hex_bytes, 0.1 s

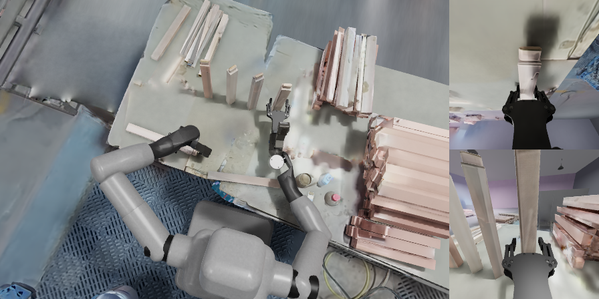R 231 1292 493, 8 -10 99, 100 0 -8, 61. L -220 1426 341, -32 94 12, -35 0 -93, 36. Camera 1447, 0 98 22, 100 0 0

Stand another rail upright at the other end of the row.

8167F77B58008008002647E17F87C08008117E9FFF
